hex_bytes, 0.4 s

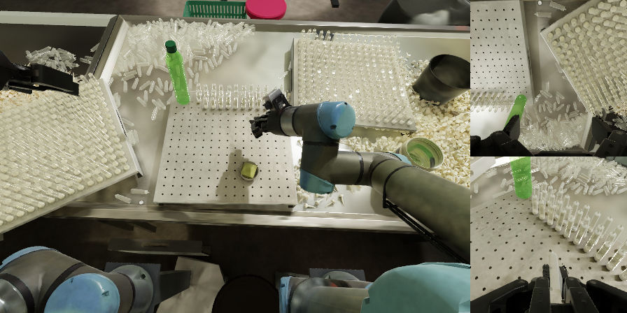R 70 601 412, -45 74 50, 72 -3 69, 14. L -347 336 304, 3 88 48, -100 2 4, 87. Camera 747, 1 90 43, 100 -1 0

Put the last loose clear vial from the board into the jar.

4EFB6040B8185D580EFFF800800800800800800002
